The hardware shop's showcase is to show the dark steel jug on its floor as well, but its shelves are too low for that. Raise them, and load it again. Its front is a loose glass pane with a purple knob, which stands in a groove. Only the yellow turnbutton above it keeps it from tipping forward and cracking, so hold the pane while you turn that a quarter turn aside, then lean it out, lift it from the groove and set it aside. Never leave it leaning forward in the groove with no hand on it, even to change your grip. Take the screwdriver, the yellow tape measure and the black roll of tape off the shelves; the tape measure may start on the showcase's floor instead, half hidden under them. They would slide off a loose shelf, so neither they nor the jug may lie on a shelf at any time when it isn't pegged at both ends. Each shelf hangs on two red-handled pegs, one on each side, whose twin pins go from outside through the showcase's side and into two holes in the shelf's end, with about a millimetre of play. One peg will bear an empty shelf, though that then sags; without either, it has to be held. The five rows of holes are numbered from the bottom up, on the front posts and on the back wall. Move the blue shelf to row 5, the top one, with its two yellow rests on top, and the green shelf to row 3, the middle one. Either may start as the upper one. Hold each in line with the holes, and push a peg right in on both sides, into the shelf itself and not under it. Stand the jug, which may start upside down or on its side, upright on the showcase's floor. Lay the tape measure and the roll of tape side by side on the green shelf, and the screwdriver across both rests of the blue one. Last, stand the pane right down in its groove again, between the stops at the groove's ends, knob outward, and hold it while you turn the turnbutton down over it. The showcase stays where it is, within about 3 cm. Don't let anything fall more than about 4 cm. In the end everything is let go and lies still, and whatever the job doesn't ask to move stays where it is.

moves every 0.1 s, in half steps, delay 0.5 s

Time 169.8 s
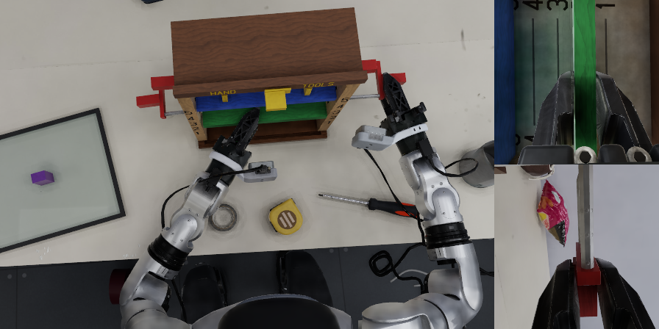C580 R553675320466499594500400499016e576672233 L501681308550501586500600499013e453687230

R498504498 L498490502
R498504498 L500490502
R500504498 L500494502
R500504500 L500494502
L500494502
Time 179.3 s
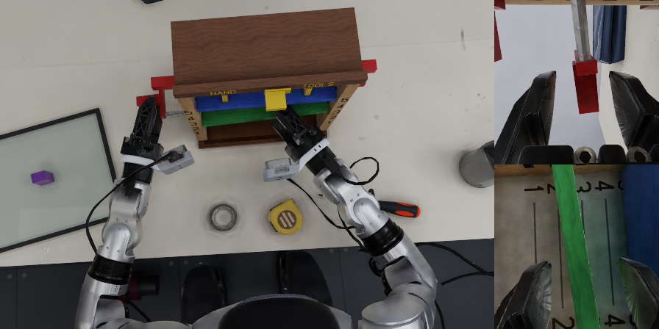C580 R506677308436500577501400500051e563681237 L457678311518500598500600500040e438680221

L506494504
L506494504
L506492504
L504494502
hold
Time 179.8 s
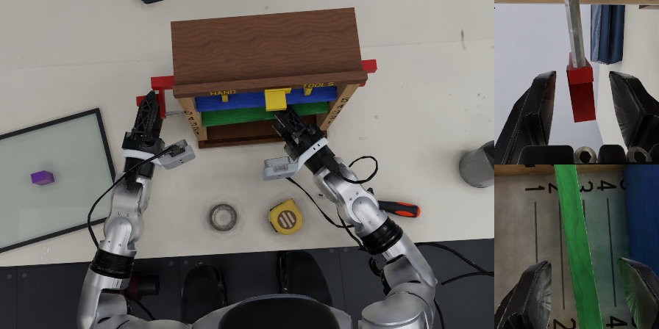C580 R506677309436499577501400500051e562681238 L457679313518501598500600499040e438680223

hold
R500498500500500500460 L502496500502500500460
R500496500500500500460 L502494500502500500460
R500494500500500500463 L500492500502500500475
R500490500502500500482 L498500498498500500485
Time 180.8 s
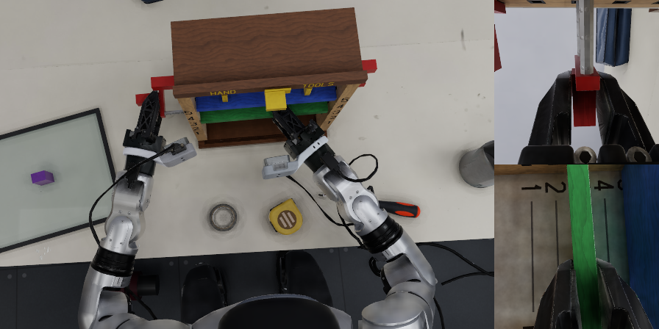C580 R505676309436499577500400499013e562681238 L458677313518499598500600501016e439680224

R500494500 L498496500
R500494500 L496496500
R500494500 L496496500
R500494500 L498496500
R500494500
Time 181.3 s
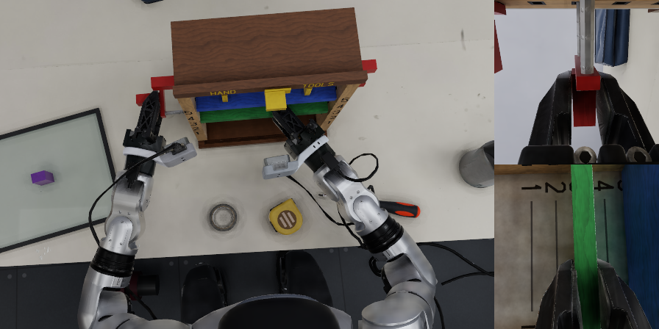C580 R505676309436500577499400500013e563681238 L458677313518500598499600500016e438680224

R500496500
hold
hold
hold
R500498500502502500490 L506498500
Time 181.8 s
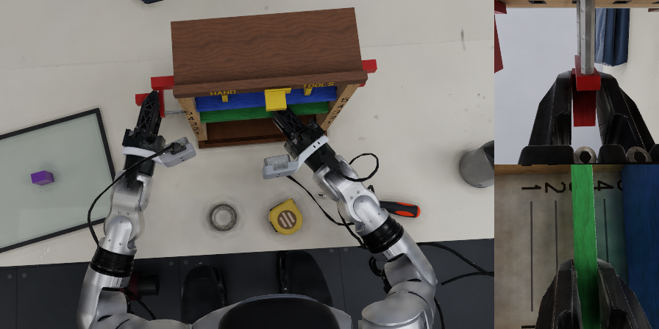C580 R505676309436500577500400500013e563681238 L458676313518501598499600500016e438680224

L512500501
L514500501
R500500502 L520500501
L522500501
L520500501
L520500501
L524500502
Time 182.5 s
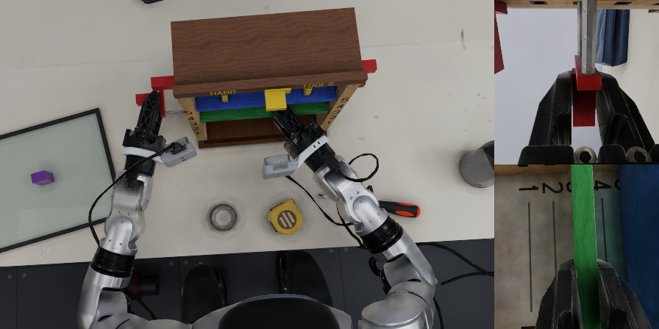C580 R505675309436500577501400501013e562681238 L458676313518500598500600499016e439680224

L524500502
L526502502
L526500502
L524500502500502504490
L522500499
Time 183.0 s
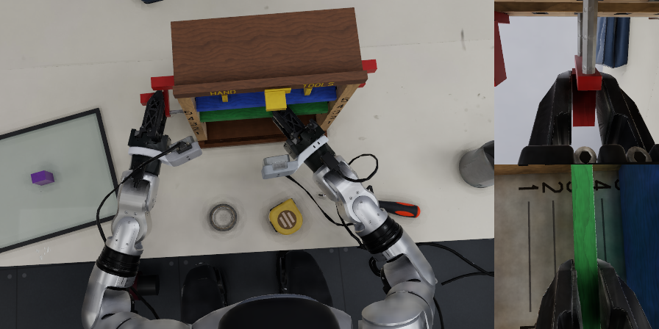C580 R505675309436500577500400500013e562681238 L460676314517500599500600500016e440681225

L524500500
L524502500
L528502502
L526500502
L524502502
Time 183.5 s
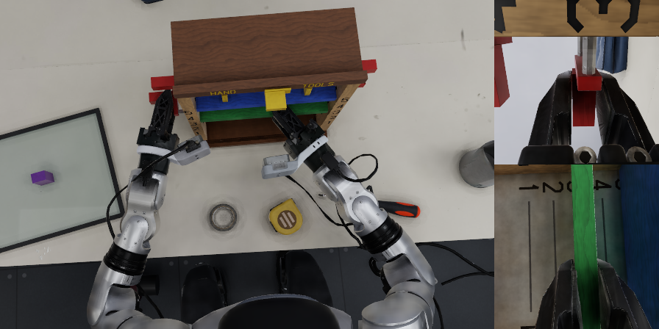C580 R505675309436500577501400500013e562681238 L464676314517501599499600500016e442682226

L524502500
L526502500
L524502500
L520502499
L520502499502506502490
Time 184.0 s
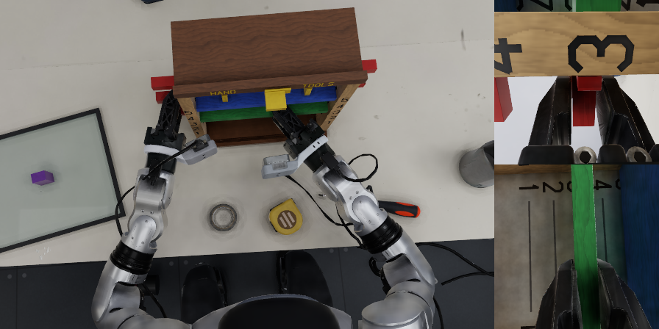C580 R505676309436500577501400500013e562681238 L467676314517501599499600499016e443683227

L520500499500506502490
L520500499500506502490
L520502499500506502490
L520502499500506502490
L520502499500506502490
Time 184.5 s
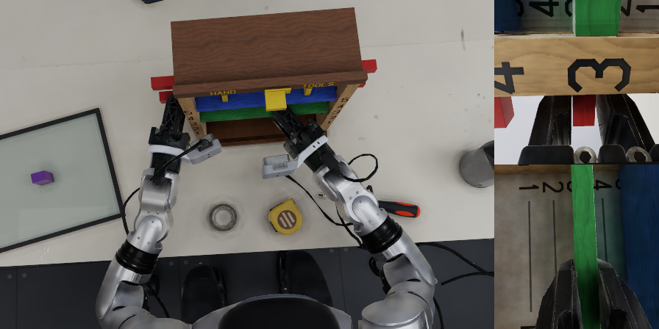C580 R505675309436500577501400500013e562681238 L468676314515500599499600500016e444683227

L520502499500506502490
R500500502500502500528 L512502499500506502518
R500500502500502500528 L506502500500506502518
R505504490500500498521 L498500494500506500513
R509510481 L487502487
R522510467 L490506471
R531508458 L495506460
R546504443496500504500 L496502442500510500500
R554500435495500510500 L494500430500518500500
R580504441486506533500 L497500424498524496500
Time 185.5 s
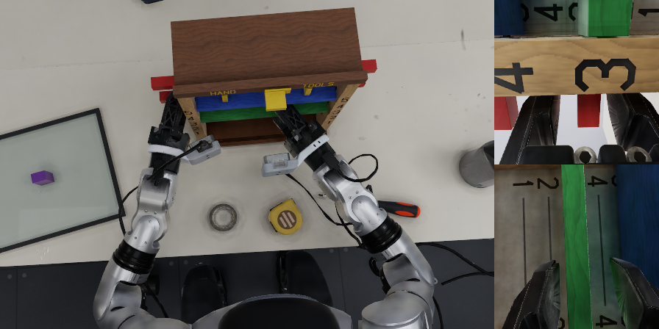C580 R506675309438499578501400499040e564681236 L467675314518500598498600501032e442682225

R601506450479512553500 L501498424497526492500
R617510457474520566500 L503516420482518465500
R623510460473524570500 L507532414468510442500
R625514460473530572500 L503542418457506425500
R625516458473532572500 L501544426455504423500
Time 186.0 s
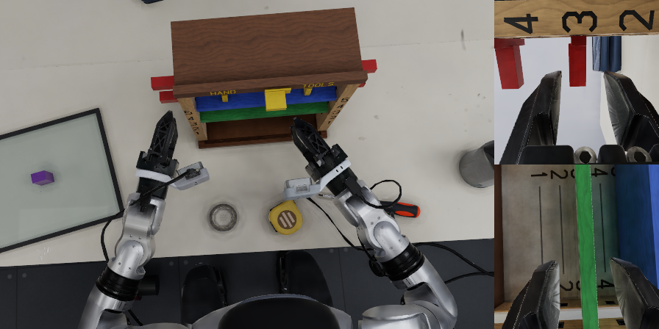C580 R517677299440499580503400501040e570679225 L464677302524501597497600499032e438680214

R627520458475536573500 L503548428451500421500
R629522456475538573500 L507554424447496422500
R631528452478542569500 L521556417443494424500
R631532450478546567500e487480455 L534556412441494426500
R629536450480546563500 L550552409442494428500
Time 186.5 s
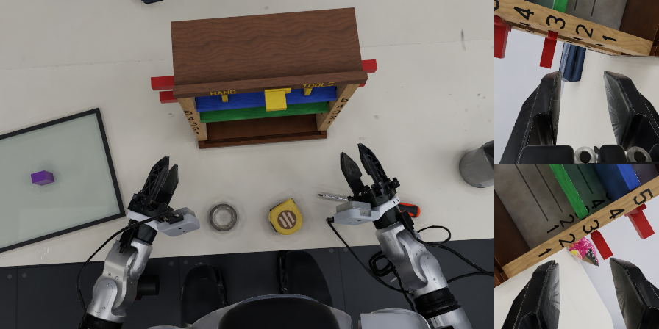C580 R545681288460490591555418515040e575672206 L464684282536511593535590475032e436672196

R629538450482548561500 L556550409444494430500
R629540454482548557500 L555542419454494441500
R627544454482550555500 L551536429461494451500
R611540459485544545500 L538528446470496464500
R596538464486538537500 L529522460478498475500
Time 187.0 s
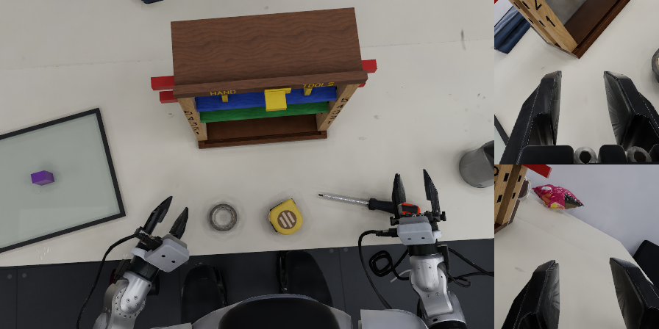C580 R572686279496493600591458501040e574667197 L468695265541527587576543451032e440666184

R570530470488526525500 L518516473485500485500
R550524475491520515500 L513512479489500491500
R529516480492512507500 L509512483490500493500
R517510483494506502500 L509512483490500495500
R511508485494502500500 L509512483492500495500
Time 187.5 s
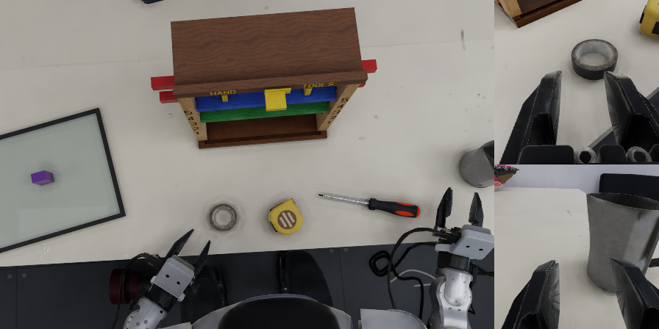C580 R596693273528506596596494472040e573665194 L476700254547533582585506448032e444662179

R509504487 L509512483492500495500
R511506485 L507508486494500498500
R511506485 L505504492
R507504488 L502502496
R504500494
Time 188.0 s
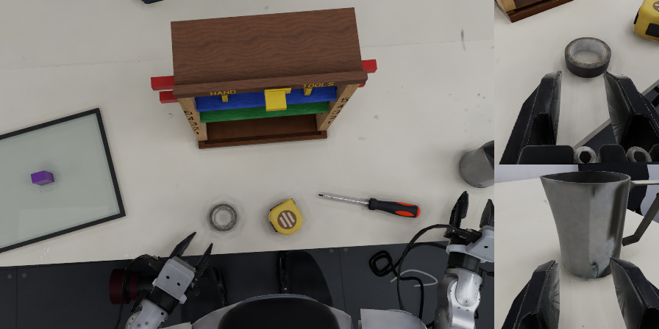C580 R601695271534511593594500465040e574665195 L477701252548533581586502449032e444662178

hold
hold
hold
hold
R504500506500500500540
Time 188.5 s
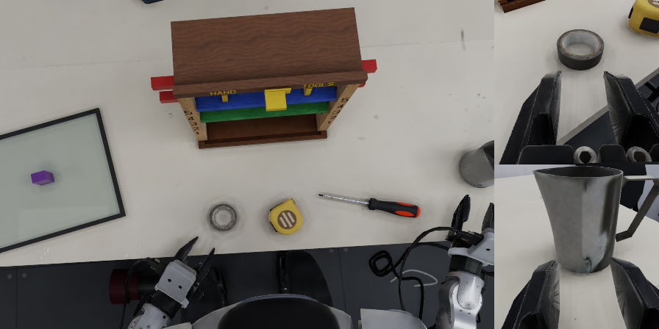C580 R602696270535513593593499464040e574664194 L477702251548535581586500449032e445661177

R507500514500498500540
R509500521500498500529
R509502521498500500510
R509502521
R511504521498500502500
R516504529
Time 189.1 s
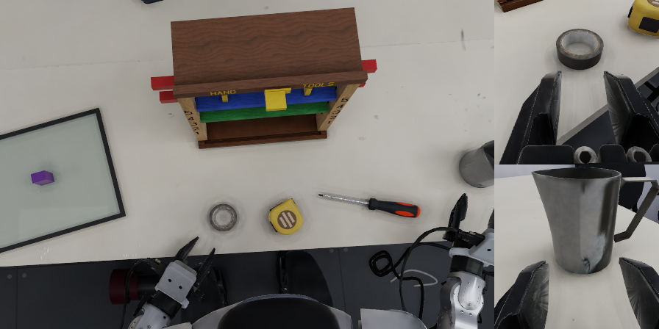C580 R603695271535512593594499465074e574664195 L477702251548535580586500449032e445661177

R518506537
R517506541500500500500
R516508539
R514510533
R512512527
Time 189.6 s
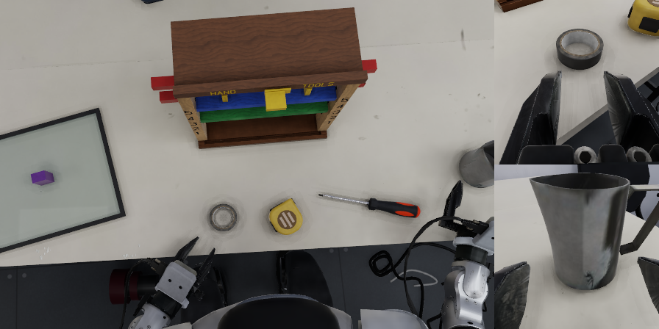C580 R605695276534512593594499466083e576666199 L477702251548535580586500449032e445661177

R509510523
R507508518
R505506514
R503504510
R499502508
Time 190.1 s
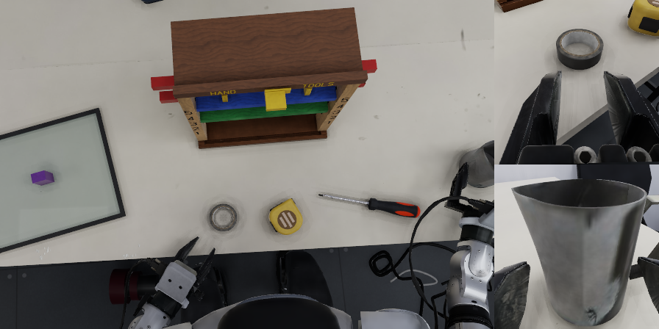C580 R608696284534511593594499465083e577669205 L477702251548535580586500449032e445661177

R500500506
R500500506
R498500506
R500500504
hold
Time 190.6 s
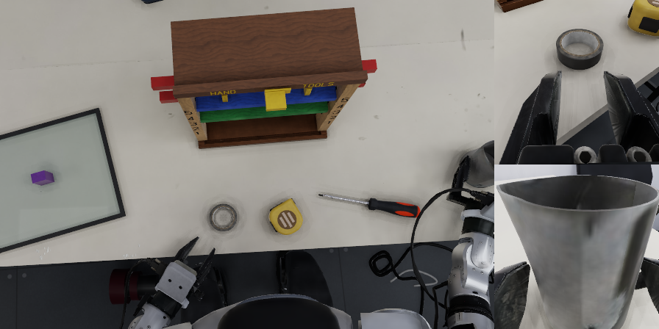C580 R609697286535512593594499465083e578670208 L477702251548535580586500449032e445661177

hold
hold
hold
hold
R500500500500500500460
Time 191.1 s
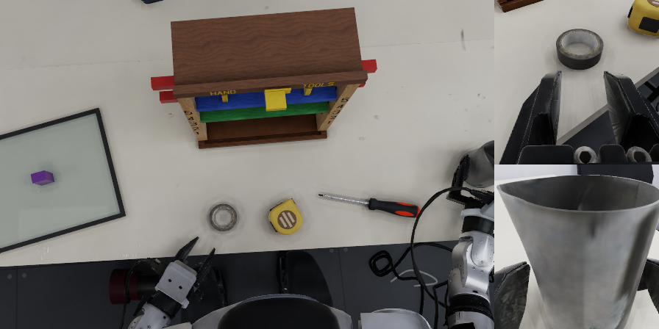C580 R609697287534512593594499466083e578670209 L477702251548535580586500449032e445661177

R500500500500500500460
R500490500500500500460
R498480502500500500460
R496466502502498500460
R496450504
R449444511508486503490
R401446518510472505490
R363460517510462507490
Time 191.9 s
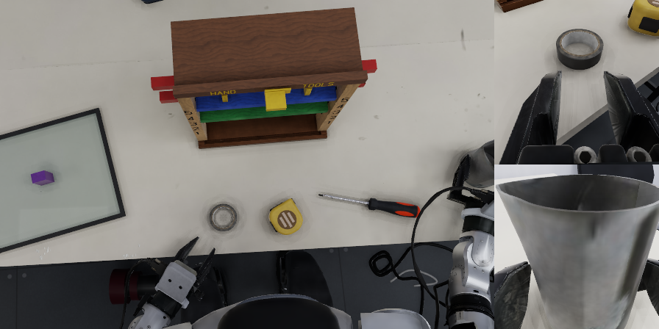C580 R609697286534514593594499466081e578668208 L477702251548535580586500449032e445661177

R351472516508462505490
R345486510504460504490
R343492506502460504490
R345492504496458504490
R344490502494454504490
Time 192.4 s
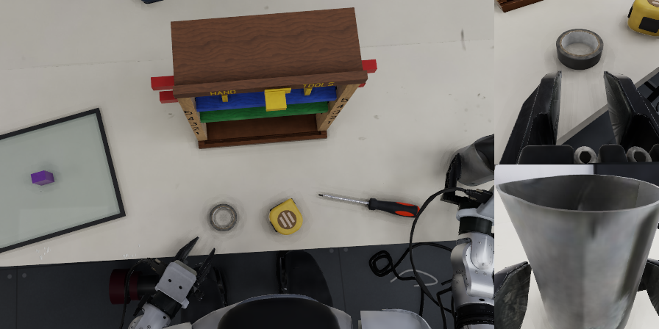C580 R596689288521514597598502478081e580664205 L477702251548535580586500449032e445661177

R344490500496458502490
R344492496500464500490
R346500492504476496490
R348510488508484495490
R353516487510492495490
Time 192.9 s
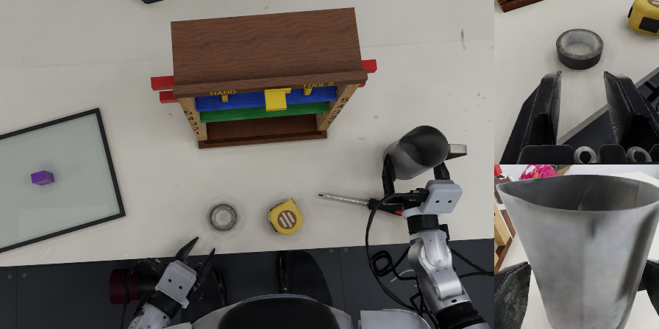C580 R566688290494516598600505505081e580665205 L477702251548535580586500449032e445661177

R357518485510494495490
R385514487508496495490
R411508486506494494490
R443500490506496496490
R458494491506496500490
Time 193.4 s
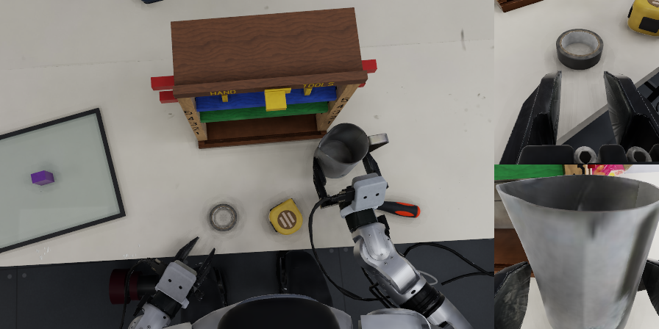C580 R531690290475516596597504524081e573675213 L477702251548535580586500449032e445661177

R474488494506498502490
R480484497506498504490
R484482497506498504490
R486482497506496504490
R486480497508496505490
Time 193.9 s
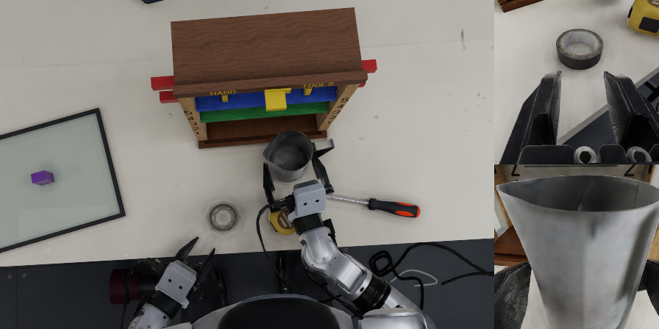C580 R515694289475515596597499525081e562684217 L477702251548535580586500449032e445661177

R486480499508496506490
R488482499506498506490
R492488499
R496494498
hold
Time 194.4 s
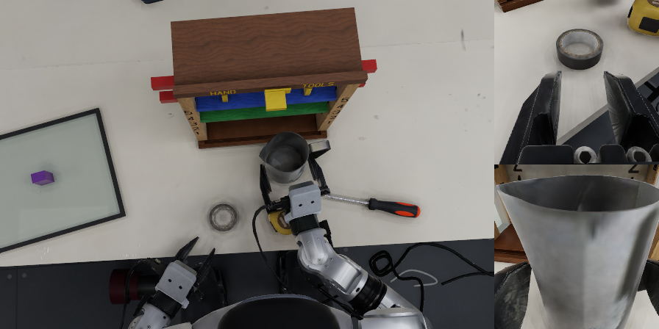C580 R514695289475515596597498525081e561685217 L477702251548535580586500449032e445661177

hold
hold
R497500518
R494500534
R495504548
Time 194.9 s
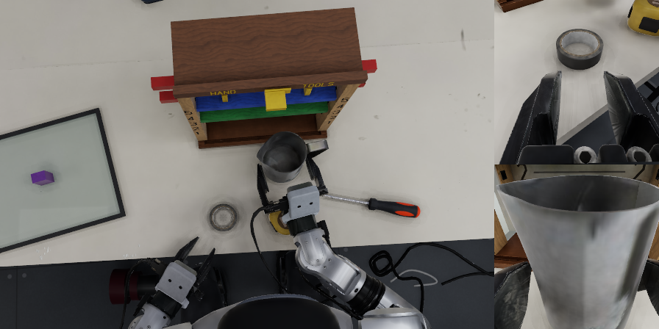C580 R512693288474512596597500526081e560685218 L477702251548535580586500449032e445661177

R497514548
R497512548
R497512548
R499510550
R499510550
R499510550
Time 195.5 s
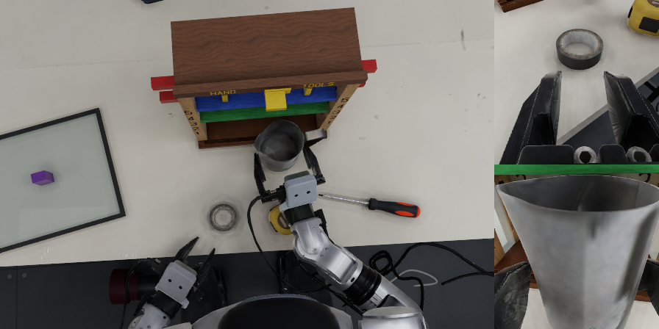C580 R511691295474510596596500526081e558686223 L477702251548535580586500449032e445661177

R497510550
R499508550
R499508548
R502508532
R503510518
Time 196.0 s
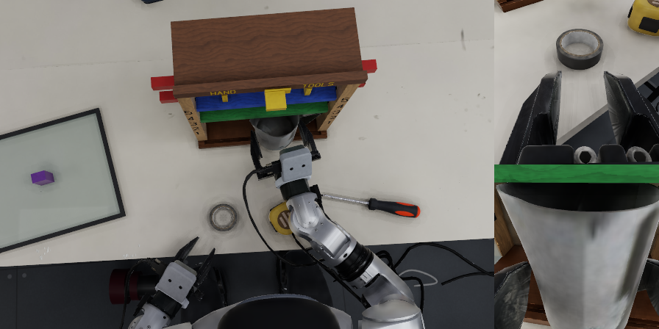C580 R509691306474511596596499526081e554687231 L477702251548535580586500449032e445661177

R503506508
R502500506
R502498506
R502498506
R502498506
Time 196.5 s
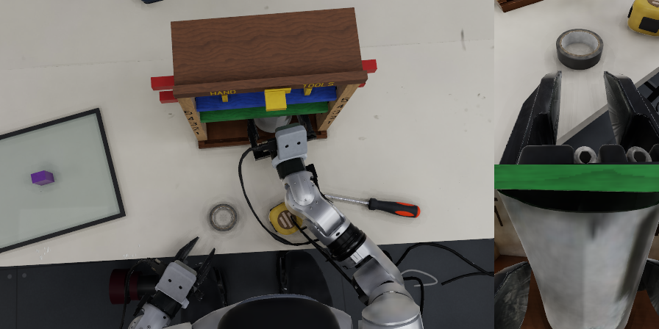C580 R508694313474513596597499526081e551686236 L477702251548535580586500449032e445661177

R502498504
hold
hold
hold
hold
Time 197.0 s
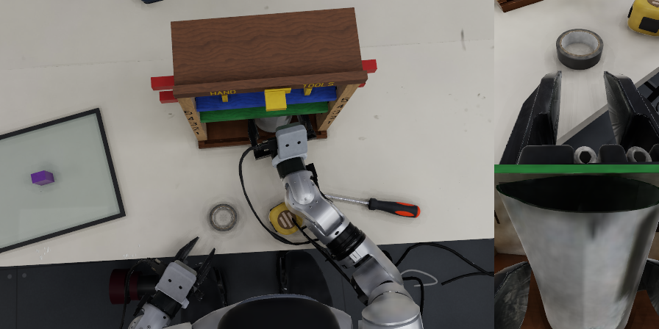C580 R509694314474513596597499526081e551686236 L477702251548535580586500449032e445661177

hold
R500500500502500500514 L505502508500500500538
L511506515500500500538
R502498494 L515508521500500500523
R505506488 L515508521500500500505
R508506474 L518512529
R510506467 L524518538
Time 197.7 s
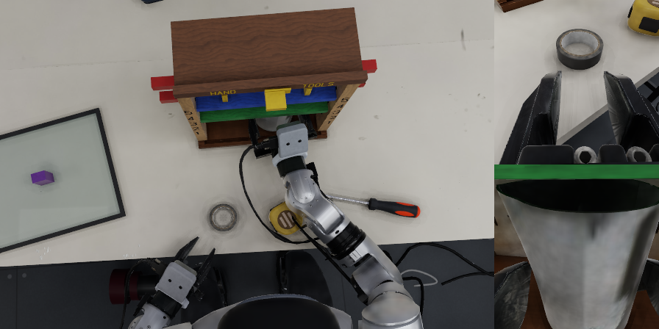C580 R509694314475513596597500526081e551686236 L478702251548535580586500449046e445662178

R511504461 L524520538
R511502461 L522522531
R511500455498500496500 L518520525
R513500451 L517516523
R516498441 L511512517
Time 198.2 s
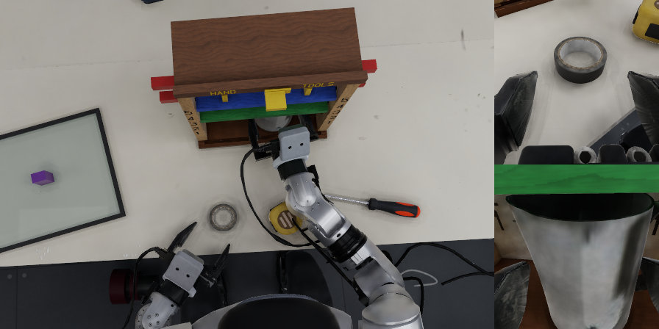C580 R509693311474511596597502526083e552686234 L482704258549533581586500449069e446668181

R516496435 L507508510
R532492432490484499500 L504506506
R548488433482468505500 L502502504
R550496413475458516500
R541500394472458526500
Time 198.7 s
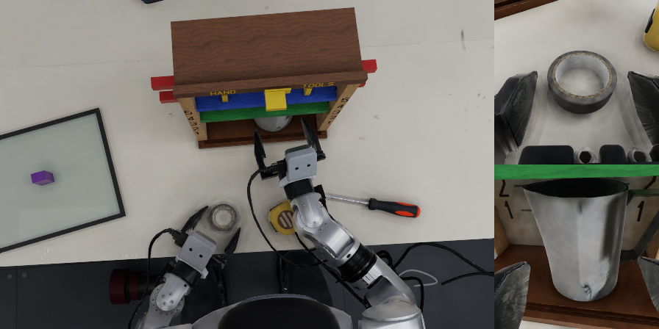C580 R512692303474511596597502526083e557686227 L485707263549534581586499448069e447675186

R530504380483462519500
R524504377494464508500
R512516381503472492500
R507530386509478479500
R500536400510484477500
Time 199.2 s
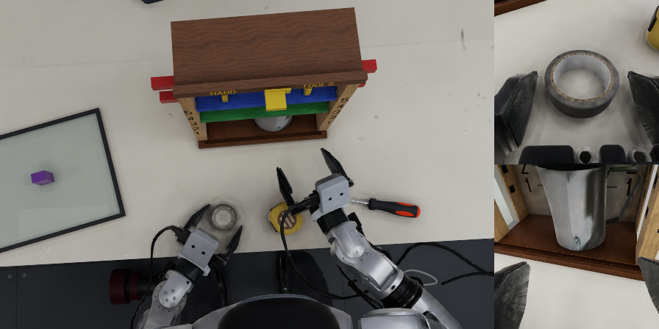C580 R522693283453523585589511545083e573675213 L486708264549535580586499449069e448676187

R498538408505486478500
R496530432501490484500
R499526448497494488500
R500518468494496494500
R502516476494498496500
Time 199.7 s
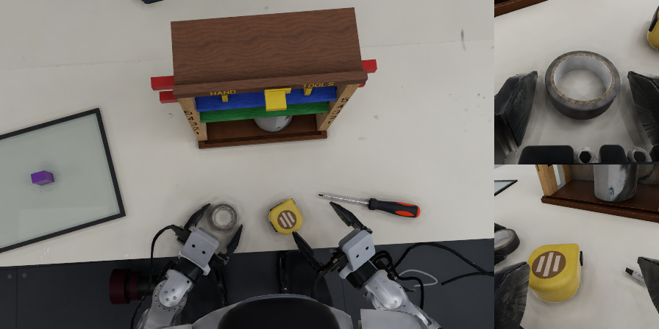C580 R526697258439526575579507561083e578660198 L486708264549535580586499448069e448676187

R501514480492500497500
R501512482492500497500
R501512482492500497500
R501512482492500497500
R501510486494500498500
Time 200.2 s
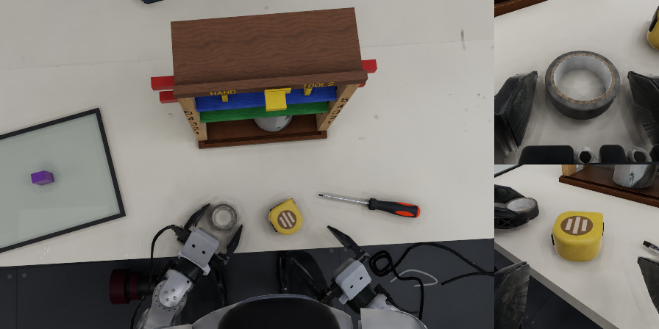C580 R525699251437527573576499565083e577658193 L486708264549535580586499448069e448676187

R501506492
R500504496
hold
hold
hold
